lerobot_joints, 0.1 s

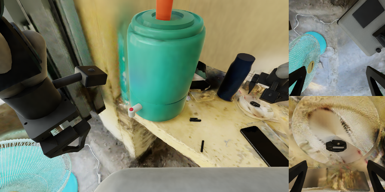R joints -55 63 -52 -65 -44 -52 -50, 498 -449 63, 11 -8 -99, 64 77 1, 88. L joints -134 88 -104 -139 83 82 -23, 217 215 250, 8 -1 -100, -70 -72 -5, 89. Torso joints 320. Base. Camera 64 59 500, 71 0 -71, 0 -100 0
{"right_j1.pos": -55.4, "right_j2.pos": 62.7, "right_j3.pos": -51.7, "right_j4.pos": -65.1, "right_j5.pos": -43.8, "right_j6.pos": -52.4, "right_j7.pos": -49.9, "right_grip.pos": 98, "left_j1.pos": -134.1, "left_j2.pos": 87.6, "left_j3.pos": -104.0, "left_j4.pos": -139.0, "left_j5.pos": 82.5, "left_j6.pos": 81.6, "left_j7.pos": -23.3, "left_grip.pos": 99, "t1.pos": 320.0, "forward.pos": 0.0, "left.pos": 0.0, "turn_left.pos": 0.0}

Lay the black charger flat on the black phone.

{"right_j1.pos": -57.1, "right_j2.pos": 67.0, "right_j3.pos": -57.2, "right_j4.pos": -72.7, "right_j5.pos": -39.6, "right_j6.pos": -48.3, "right_j7.pos": -50.7, "right_grip.pos": 99, "left_j1.pos": -134.1, "left_j2.pos": 87.6, "left_j3.pos": -104.0, "left_j4.pos": -139.0, "left_j5.pos": 82.5, "left_j6.pos": 81.6, "left_j7.pos": -23.3, "left_grip.pos": 99, "t1.pos": 320.0, "forward.pos": -0.2, "left.pos": 0.0, "turn_left.pos": 0.0}
